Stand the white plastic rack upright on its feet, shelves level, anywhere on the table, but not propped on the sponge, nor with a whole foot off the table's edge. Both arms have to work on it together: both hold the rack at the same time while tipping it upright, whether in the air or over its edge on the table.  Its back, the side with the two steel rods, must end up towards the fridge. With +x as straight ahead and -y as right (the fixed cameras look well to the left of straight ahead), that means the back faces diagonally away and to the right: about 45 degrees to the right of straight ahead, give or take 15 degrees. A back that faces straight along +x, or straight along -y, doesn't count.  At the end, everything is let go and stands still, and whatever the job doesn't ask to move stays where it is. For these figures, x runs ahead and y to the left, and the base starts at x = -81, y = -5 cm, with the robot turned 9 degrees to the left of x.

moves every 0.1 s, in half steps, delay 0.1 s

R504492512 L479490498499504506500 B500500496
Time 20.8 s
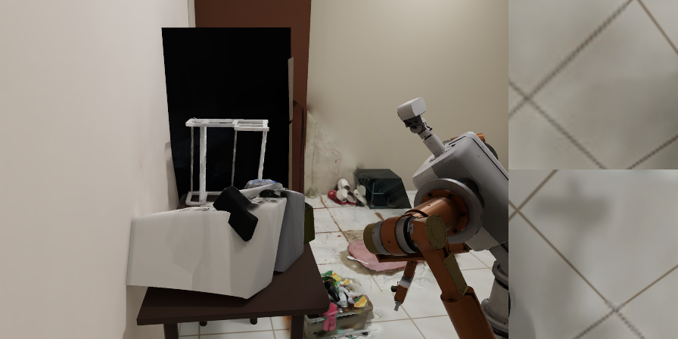C520 R676810625490599506556501583084e746693584 L565807431489599507558501581084e625682385

R511486522 L463484497497510510500
R512476538498498501500 L442472495496514515500
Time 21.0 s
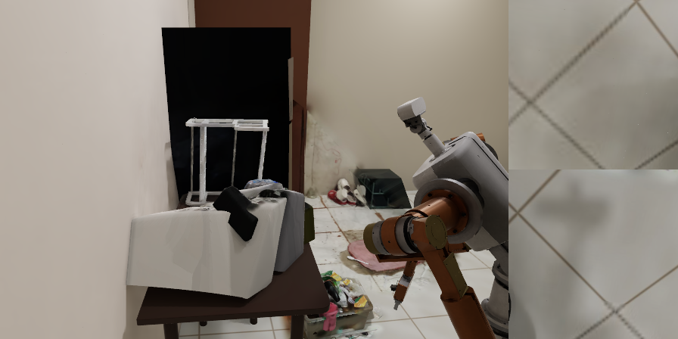C520 R676808627489599506557501582084e746693585 L561806431486599507559503581084e624682385

R515470548 L429462494497518520500e475494471
R517462559501500502500 L413450491495522523500e470490465
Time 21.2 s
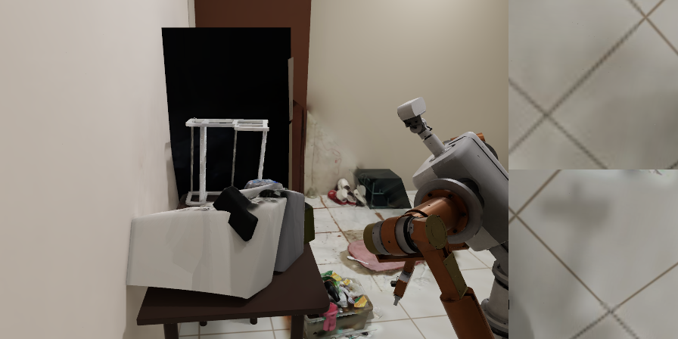C520 R677805632488599506556502583084e748692587 L553802431479598507563508577084e623682383

R519456565 L400442487493524527500
R520452567500498503500 L396434485491524529500
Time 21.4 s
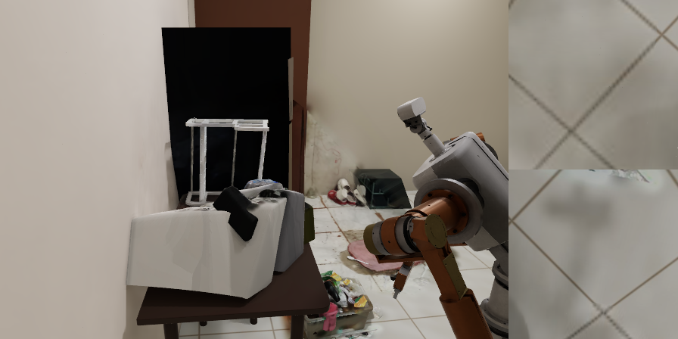C520 R678800638487599506557502582084e751692591 L542795430470595507568516572084e620681379

R518452566 L398428484489522530500
R516450564498498501500 L401422485488522531500
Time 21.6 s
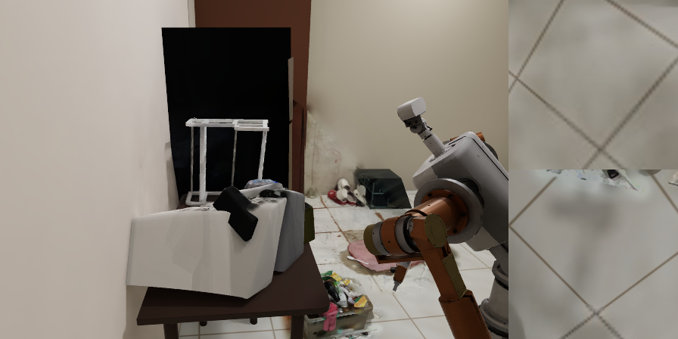C520 R680795646486599506556503582084e754690596 L531787429460591508572526565084e617680376

R516448564500498503500 L402420484486522529500
R514446564501498504500 L405416484486520529500
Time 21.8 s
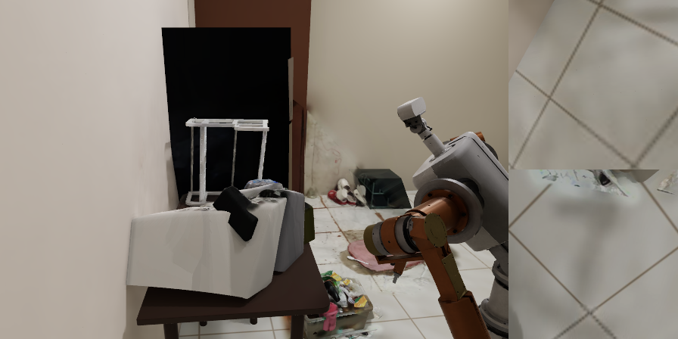C520 R681789653484599506556504583084e757689601 L520778428449586508573538557084e615679374

R513446560500498503500 L408414482485520528500
R512444558500498503500 L414410483484520529500
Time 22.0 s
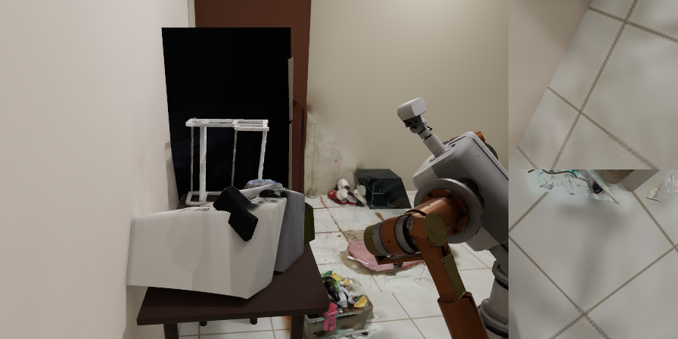C520 R682783660482598506556505583084e759687606 L509769427440580508572548550084e613677371

R512444558500496503500 L413406481482518530500
R511442553500496503500 L418404482482518530500
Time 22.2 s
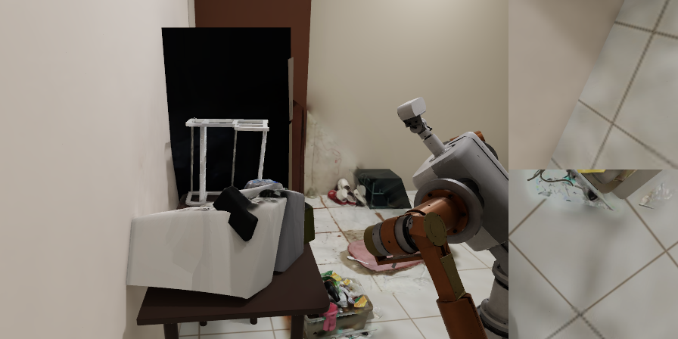C520 R683776666481598505555506583084e761685611 L499758425432573508569560542084e610676368

R508440553500498503500 L424400483482518527500
R505438553499498506500 L426396482481516528500
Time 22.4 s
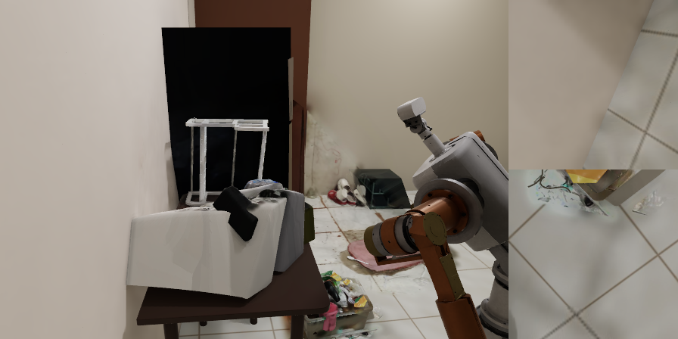C520 R684769672479598505554507584084e763683616 L490746423425565509564569533084e607674365

R506438550 L428396482479516529500
R505436548501496504500 L432392484479514529500
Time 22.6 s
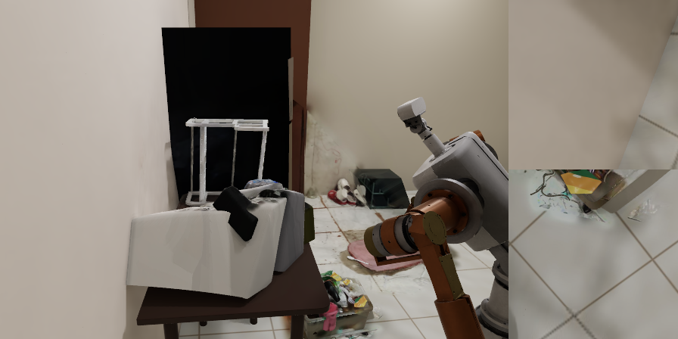C520 R684762678477597505553509584084e765681621 L481734422418557510557578524084e604672362

R501434546501496504500 L436392486479514529500
R501432543501496504500 L440390488476514529500
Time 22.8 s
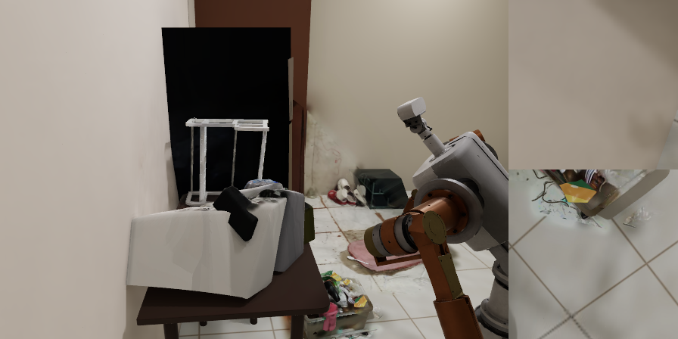C520 R684755683475597505552510585084e766678625 L474722420413547511548586515084e601670359

R500430542499496506500 L443386489476514529500
R499426540499496506500 L447384494476514529500
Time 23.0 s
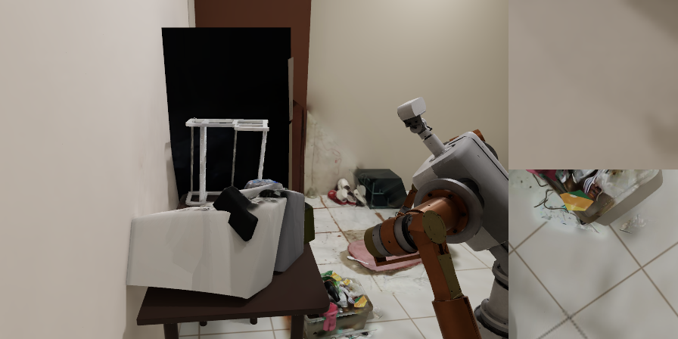C520 R683747688472596504551511585084e768676630 L468709419408538512539592506084e598668356

R498424538501496504500 L449382494476512529500
R494422533501494504500 L454380498475512530500
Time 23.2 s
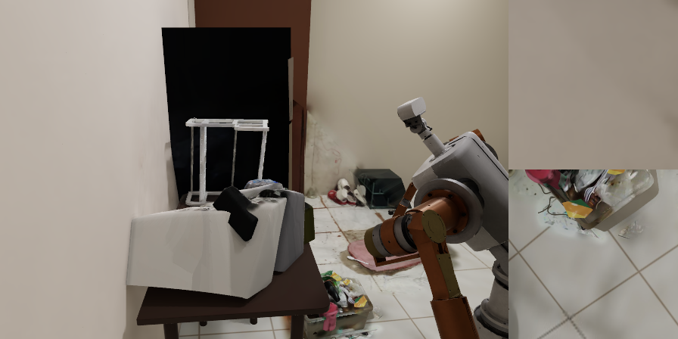C520 R683738692470595504549512586084e769673634 L462695419405528514528596496084e594665353

R492418533500494507500 L458380500475512530500
R489414530500496507500 L463380507475512530500
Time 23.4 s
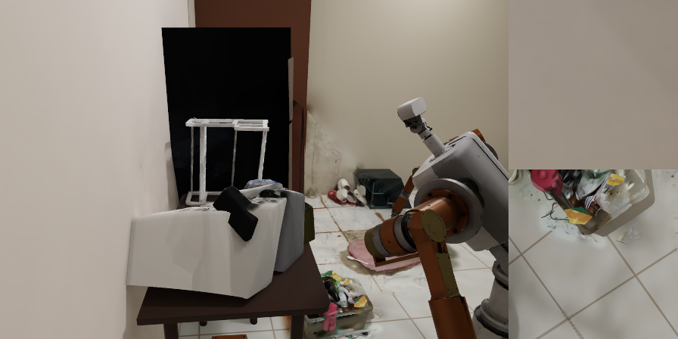C520 R682729696467594504547513587084e769670639 L457682419403518517516598486084e591663351

R487410526500494507500 L465378510473510531500
R483406524500494507500 L469378515473510531500e449460473
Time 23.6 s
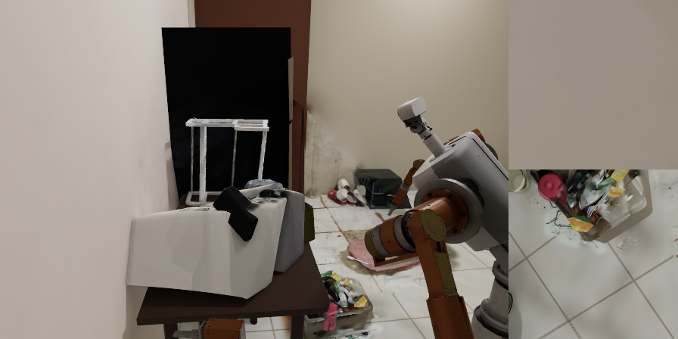C520 R681722698465594503546514588084e769668642 L454671420402510519506598479084e588660349

R482404523501494509500 L471378521473512531500e447456474
R478396518501492509500 L476376529472512532500
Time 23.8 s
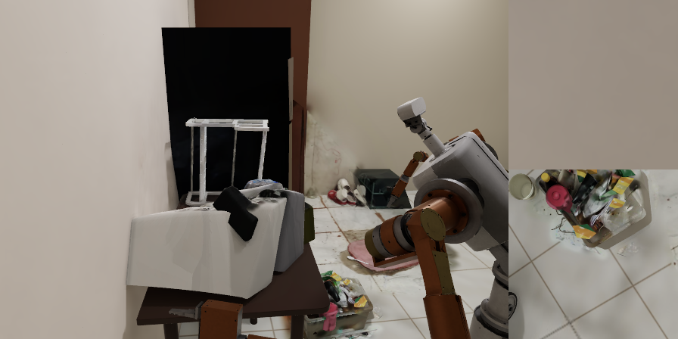C520 R678708701461592503543516589084e769665648 L450654422403498524490594467084e581655345

R478394513501492509500 L479378532474512533500
R473386510503492510500 L482380540474512533500
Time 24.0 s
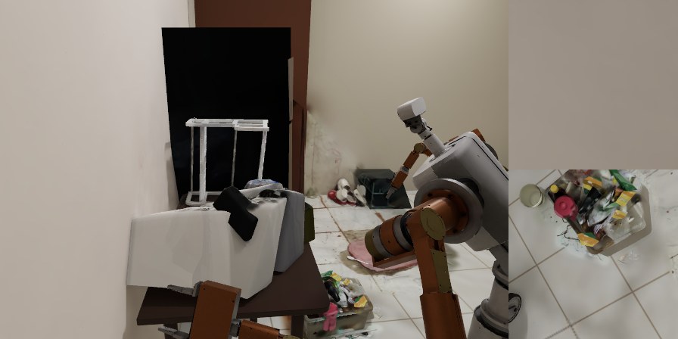C520 R676697703457590502540517590084e768662653 L448640426405488530476588459084e575651343

R467380506503492510500 L486382546472512532500
R462380498503490510500 L491386556473514531500
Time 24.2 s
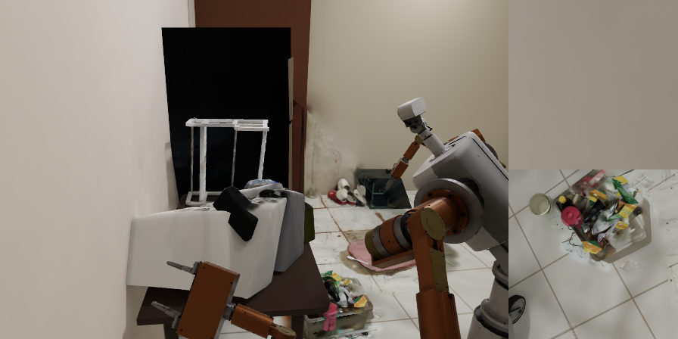C520 R674687703455589502537517591084e767659657 L446630429408482534467582454084e571649342

R455380492503490510500 L491390560476514532500
R446382487503490510500 L494400568476514532500
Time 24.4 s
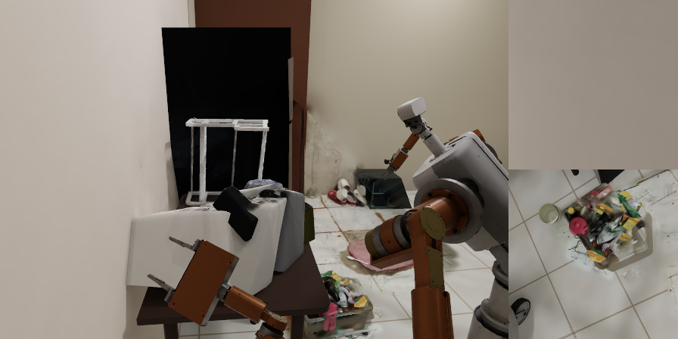C520 R668671703450586500532518593084e764654665 L446614437414473544451570447084e562643341

R440386481503490510500 L496406574476514529500
R433390474503492510500 L498416580477514526500e419446506
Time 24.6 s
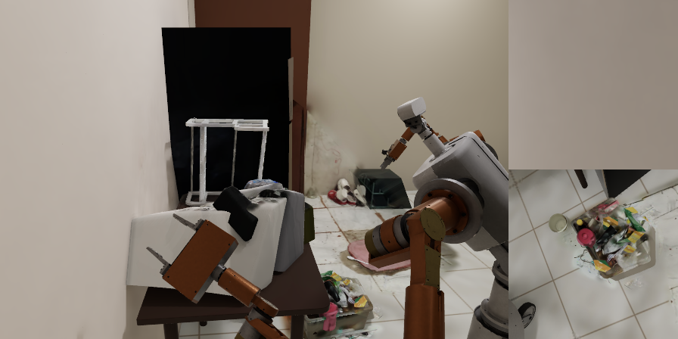C520 R663661702447585499529519594084e761650671 L446605443419469550443561445084e556640341

R428396471503492510500 L500424583479514525500
R421402465504490509500 L503434586480516524500
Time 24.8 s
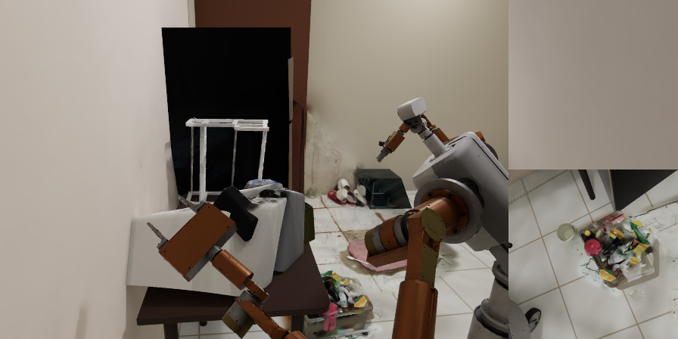C520 R654646698443582498525520595084e756642680 L446594454427465559432548444084e545633342

R416408461505492507500 L505440590482516523500
R410416456505492507500 L503450591484516519500
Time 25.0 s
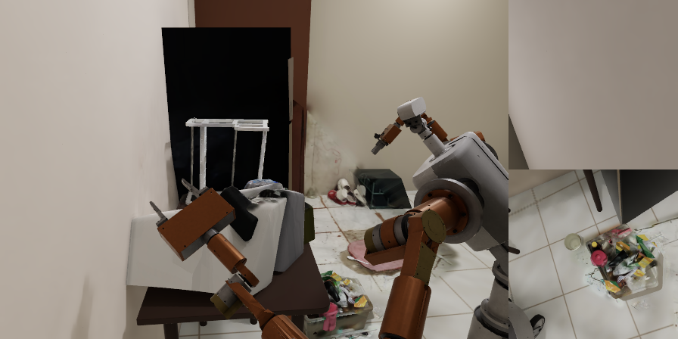C520 R645635694440580497521519596084e751633687 L447586464434463566425537445084e537628344

R408418453505492507500 L506456594484516516500
R406424451503494505500 L507466593484514516500
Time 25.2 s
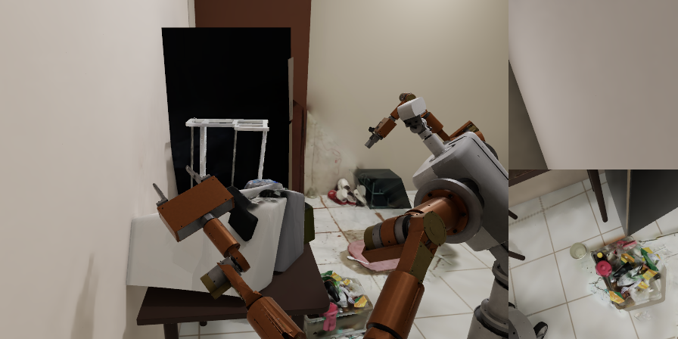C520 R635626688437578497518518597084e747621693 L448581474441463572419528449084e528622347

R401430448505494507500 L510470596483516514500
R399436444505494507500 L509480599484516512500
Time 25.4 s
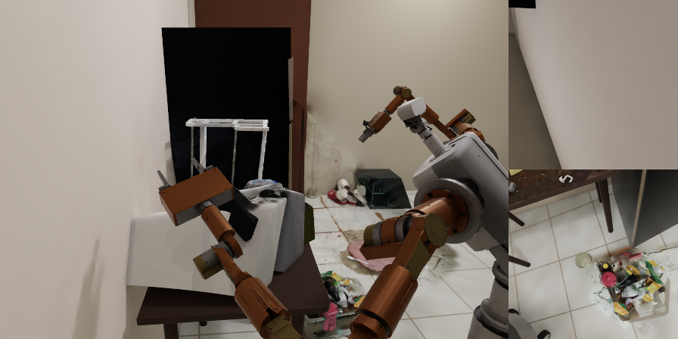C520 R625617682435576496514518597084e742607697 L449578484448465578415521452084e520613351

R399440444505494504500 L511486598485516510500
R398446443505494504500 L512494597487516509500
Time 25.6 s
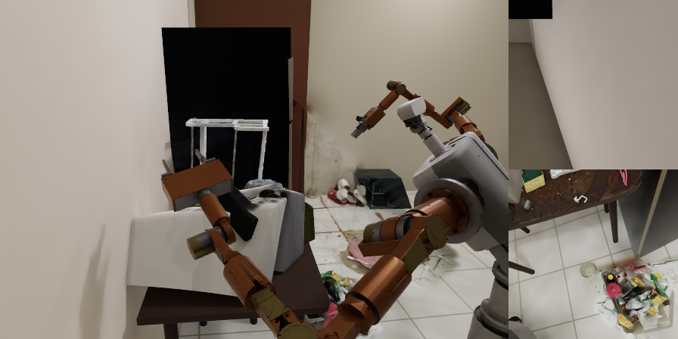C520 R614610675433574495512517598084e735594699 L450576495454467583411515457084e514602356

R397450441505494504500 L512498597487514509500
R395454439504494502500 L514506596485514506500
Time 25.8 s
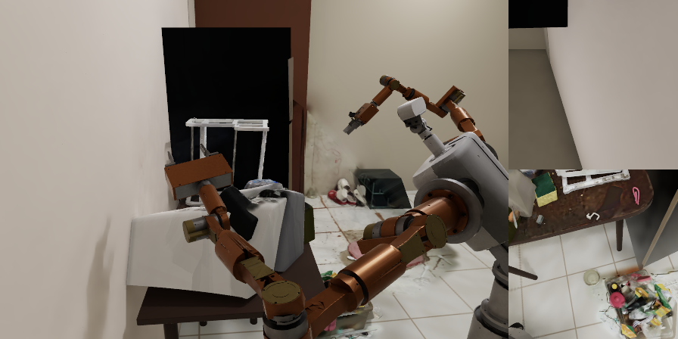C520 R603604669432573495509516598084e726581699 L452575506461469587408510462084e508589363

R394456438502496503500 L516510594485514506500
R393460436505496504500 L518514595485514506500
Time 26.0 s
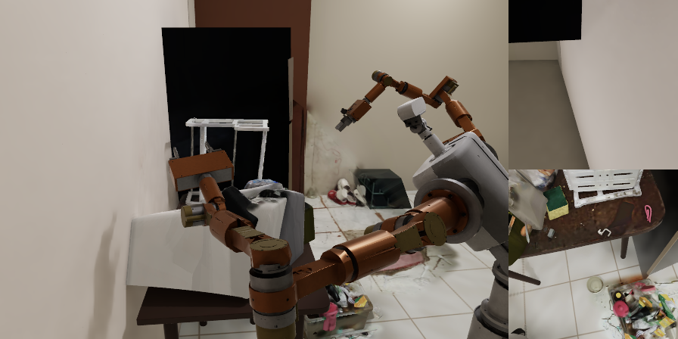C520 R592599662431572494507515599084e716570698 L454575516466474590406507467084e503576372

R390460436505496504500 L517520593483514504500
R389464434504496502500 L516528592485514503500
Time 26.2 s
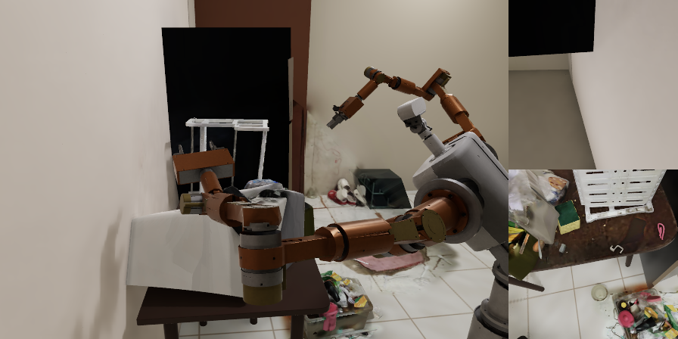C520 R580594654430571493505515599084e705561696 L456578526471479594404504471084e500567381

R391466433504496502500 L519530589487512502500
R392470434504496502500 L521534588485512503500
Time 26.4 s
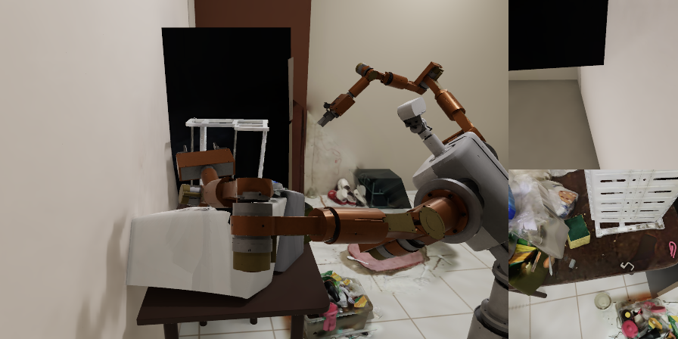C520 R569590647429570493504514599084e693553692 L458581536476485596403502476084e497560391

R391472433505496504500 L521536585485512503500e488452597
R388474432505498504500e393456436 L522538583486512500500
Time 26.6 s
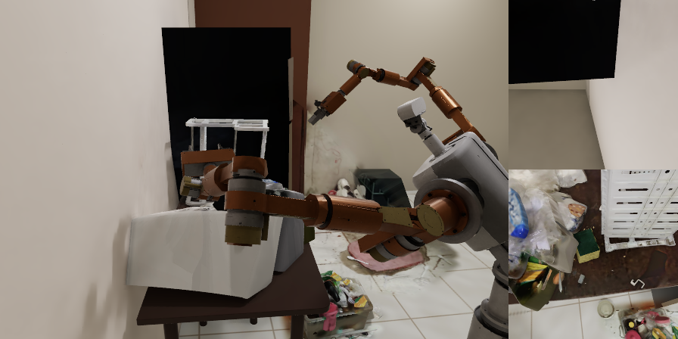C520 R557586640428569493502512599084e681548686 L461585545481490598402500481084e496555402

R388476432504498502500 L525538580486512500500
R389478430506496501500 L524540579485510503500
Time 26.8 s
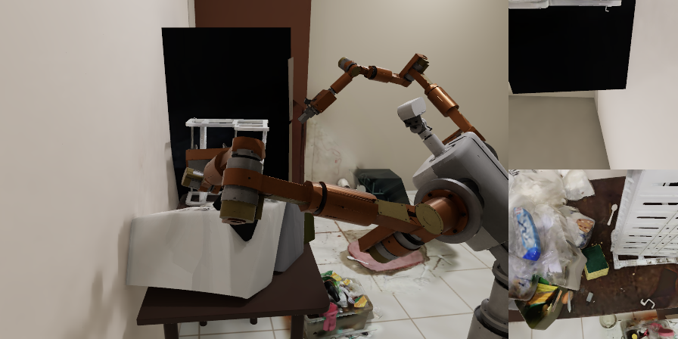C520 R548584634427568493501511599084e673544681 L463586552485493599401500485084e495551410

R390480431 L525544576485510503500
R392480432504498502500 L525546570487510502500
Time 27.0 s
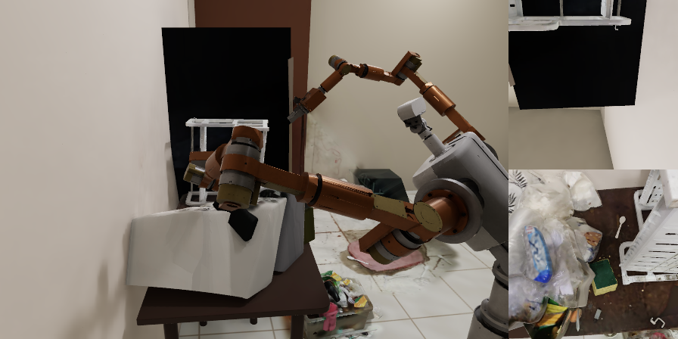C520 R533580625427568493500510600084e658542672 L466593563489501599401498489084e494548421

R394484433 L524546569487508502500
R407488441504498502500 L523540560487506502500
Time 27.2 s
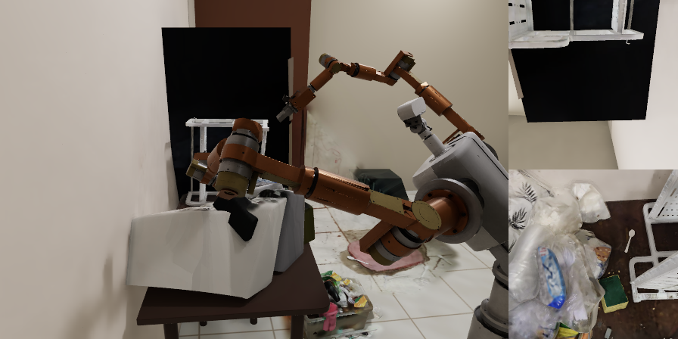C520 R521578617426567493499509600084e648541663 L469598570493506600400498493084e494547430

R418490448 L520534549490506503500
R435494460 L515526538494506502500
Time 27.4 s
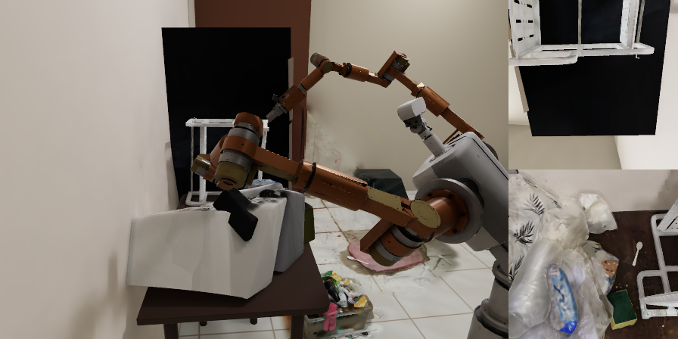C520 R513576611426566493498508600084e641541657 L472602575495510599400497495084e494546436

R450496472 L511520529494504502500
R474496487 L505510514
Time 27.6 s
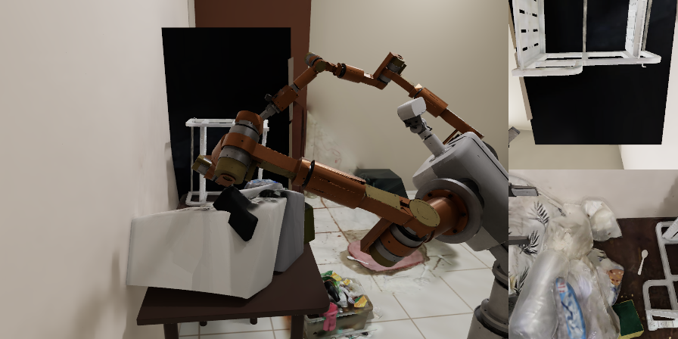C520 R505575606425566493497508600084e633543649 L474606580497514599400497497084e494546442

R493500500
R499502506 L494498499
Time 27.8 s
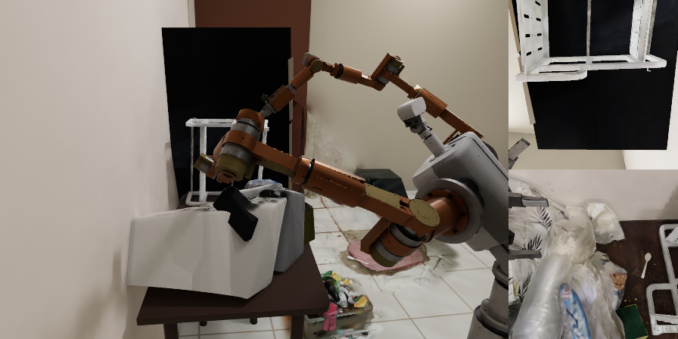C520 R503575604425566493497508600084e631543646 L475606581498515599400496498084e495546444

R499500506 L494498499
R499500506 L494496499
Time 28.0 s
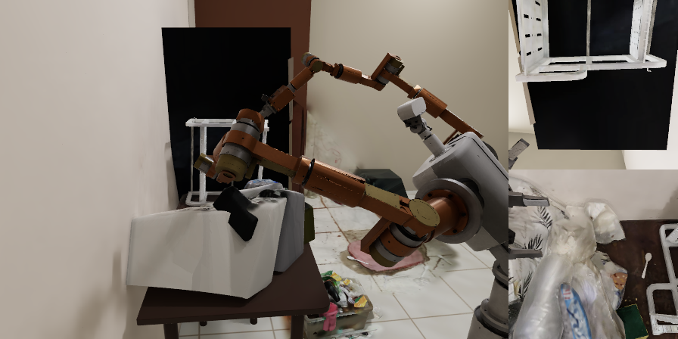C520 R503575604426566493497508600084e631543646 L475606581498515599400496498084e495546444

R499502506
hold
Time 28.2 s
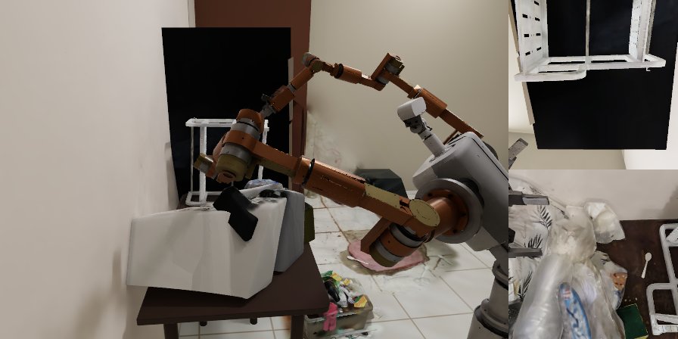C520 R503575604426566493497508600084e631543646 L475606581498515599400496498084e495546444

hold
B505498500
B509496499
B514495499
B517493498
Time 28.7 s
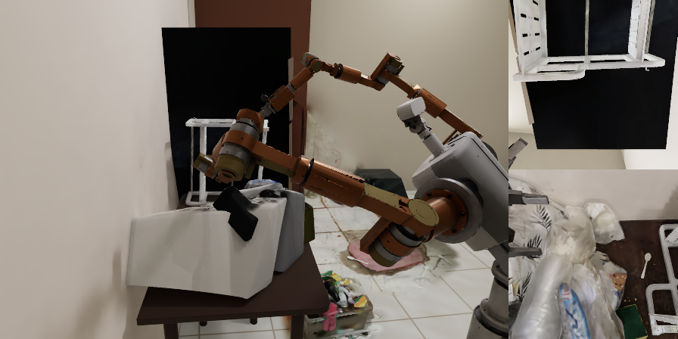C520 R502575605426566493497508600084e630543647 L474606582498515599400496498084e494546444

B517493498
B517493499
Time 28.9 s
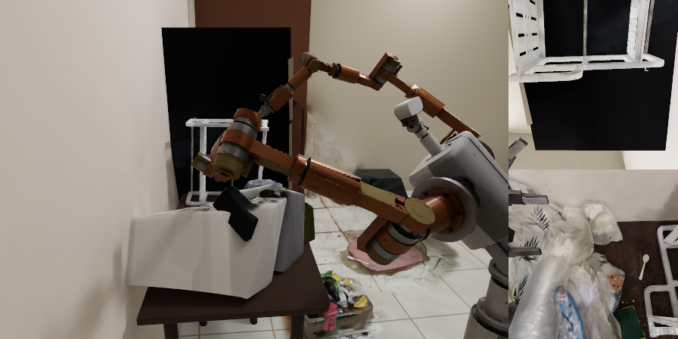C520 R501575607426566493497508600084e629543648 L472606584498515599400496498084e493546446

B517493498
B517492498
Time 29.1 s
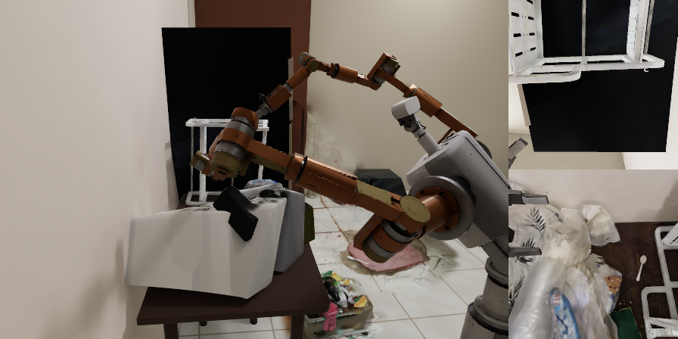C520 R500575608426566493497508600084e628543650 L472606586498515599400496498084e492546448

B517492498
B517492498
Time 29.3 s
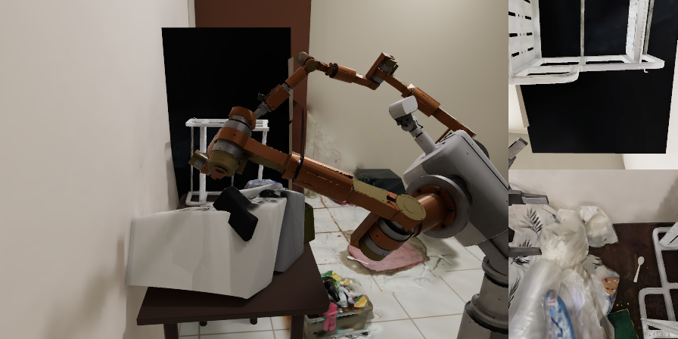C520 R499575611426566493498508600084e627543652 L470606588498515599400496498084e490546450

B517492498
B517493498
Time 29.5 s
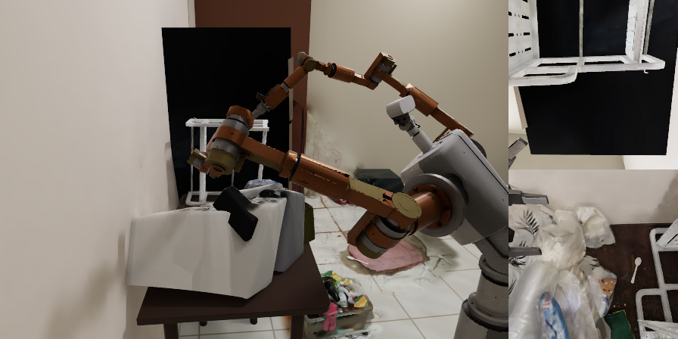C520 R498575614425566493498508600084e626543655 L469606591498515599400496499084e489546453

B517493499
B518493499
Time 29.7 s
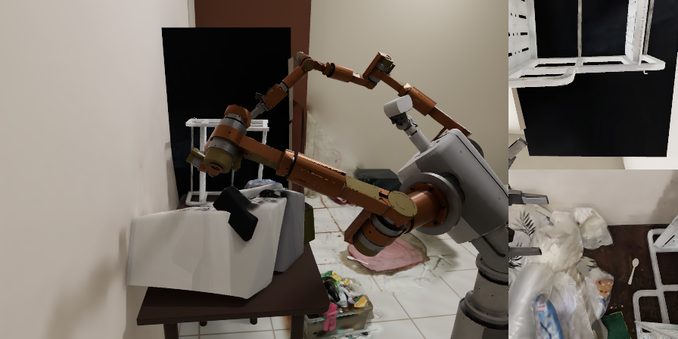C520 R497575615425566493498508600084e625543656 L468606593498515599400496499084e488546455

B518492498
B518492498
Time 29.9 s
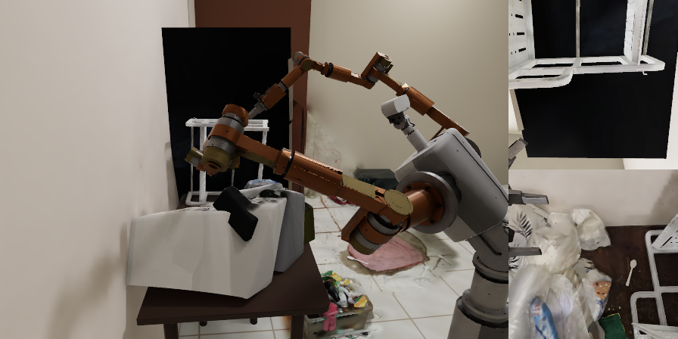C520 R495575618425566494498508600084e624543659 L467606596498515599400496499084e486546458

B517492498
B517492498
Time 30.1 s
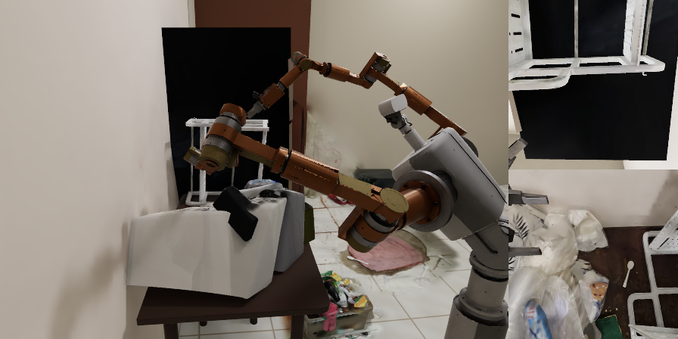C520 R494575621425566494498508600084e623543661 L466606598499515599400496499084e485546460

B517493498
B517493498
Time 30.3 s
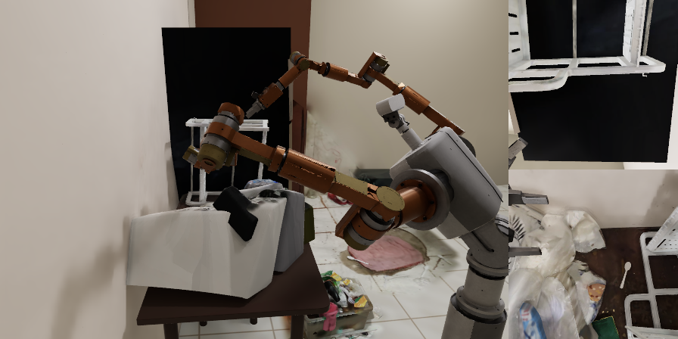C520 R493575623425566494499508600084e622543663 L464606601499515599400496499084e483546463

B517493499
B517492499
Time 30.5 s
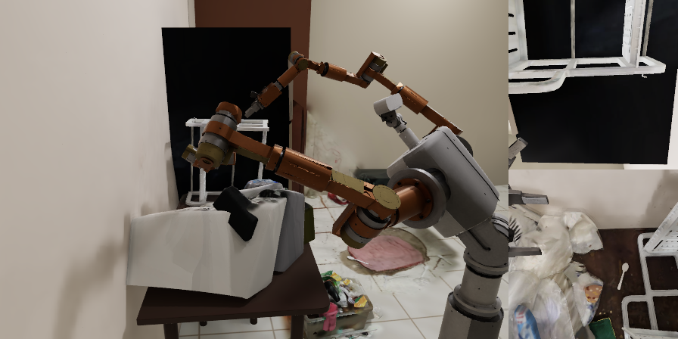C520 R492575625425566494499508600084e621543665 L463606603499515599400496499084e482546465

B517492499
B517492498
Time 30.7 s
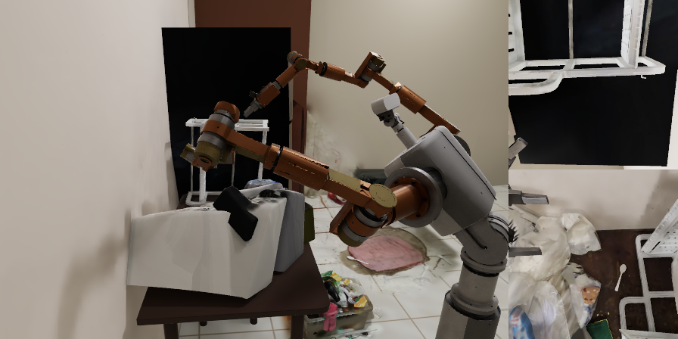C520 R491575627425566494499508600084e620543667 L462606605499515599400496500084e481546467

B517492498
B517493498
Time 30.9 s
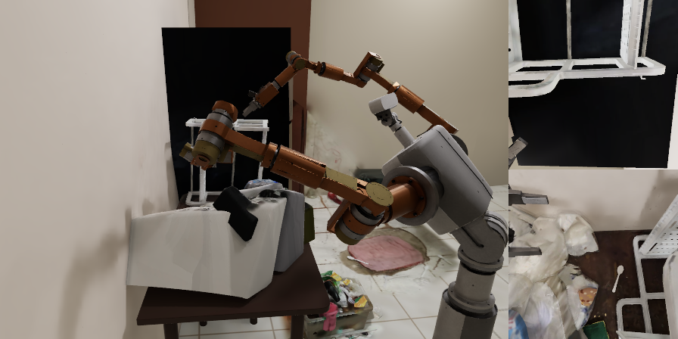C520 R490575630425566494499508600084e619543670 L461606608499515599400496500084e479546470

B517493498
B518493498
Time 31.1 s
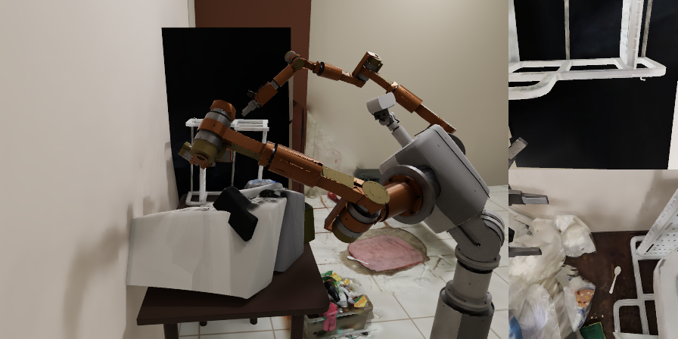C520 R489575632425566494499508600084e618543672 L460606610499515599400496500084e478546472

B518492498
B518492498
